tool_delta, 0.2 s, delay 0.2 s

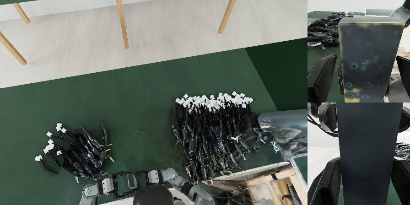R -87 963 86, -97 -14 -21, -21 0 98, 49. L -90 917 83, 98 -1 21, 21 -1 -98, 69. Camera 1054, 0 89 45, 100 -1 0

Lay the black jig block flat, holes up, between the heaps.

R491500499500497502459 L500501502500500500439
